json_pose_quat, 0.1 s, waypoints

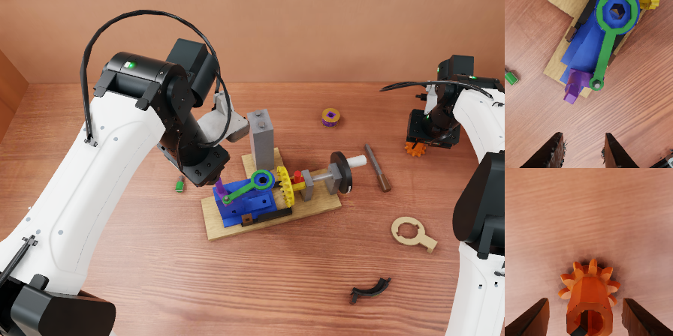R 538 -330 47, 25 -4 -97, -20 -98 -1, 47. L 329 130 247, 9 -11 -99, -67 -74 3, 26. Camera 54 8 754, 49 8 -87, 5 -100 -6
{"right": {"position": [0.538, -0.330, 0.047], "rotation": [0.008, 0.986, -0.100, 0.130], "gripper": 0.047}, "left": {"position": [0.329, 0.130, 0.247], "rotation": [0.037, 0.932, -0.356, 0.062], "gripper": 0.026}}

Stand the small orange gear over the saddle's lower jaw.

{"right": {"position": [0.536, -0.329, 0.043], "rotation": [0.008, 0.987, -0.096, 0.127]}, "left": {"rotation": [0.034, 0.930, -0.360, 0.061], "gripper": 0.027}}
